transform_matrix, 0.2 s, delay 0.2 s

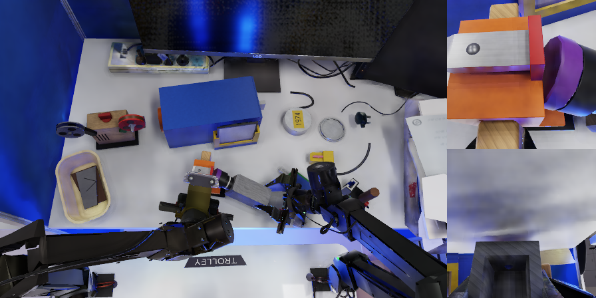R 195 -125 38, 22 75 -62, -94 33 7, 46. L 203 31 57, 74 -9 -67, -18 -98 -7, 25. Camera 7 -2 856, 37 -3 -93, -2 -100 3
right matrix: -0.256 -0.942 0.218 0.195 -0.573 0.329 0.750 -0.125 -0.778 0.067 -0.624 0.038; gripper: 0.046
left matrix: 0.650 -0.183 0.738 0.203 -0.178 -0.980 -0.087 0.031 0.739 -0.075 -0.670 0.057; gripper: 0.025

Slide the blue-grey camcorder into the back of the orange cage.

right matrix: -0.256 -0.942 0.218 0.196 -0.572 0.329 0.751 -0.122 -0.779 0.068 -0.623 0.038; gripper: 0.001
left matrix: 0.648 -0.177 0.741 0.204 -0.179 -0.981 -0.078 0.033 0.740 -0.082 -0.667 0.057; gripper: 0.000
